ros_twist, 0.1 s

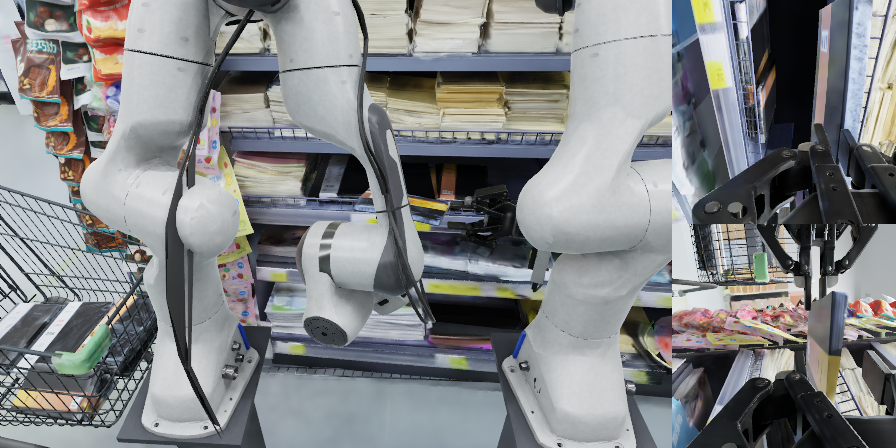R 270 -150 141, 6 100 3, 8 -4 100, 46. L 249 -33 144, 95 -31 -9, 8 -3 100, 13. Camera -525 -3 700, 80 9 -59, 8 -100 -5

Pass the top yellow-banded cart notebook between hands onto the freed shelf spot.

right_twist: {linear: {x: 0.003, y: 0.030, z: 0.003}, angular: {x: 0.00, y: 0.00, z: 0.00}}
right_gripper: {position: 0.046}
left_twist: {linear: {x: 0.000, y: 0.000, z: 0.000}, angular: {x: 0.00, y: 0.00, z: 0.00}}
left_gripper: {position: 0.000}
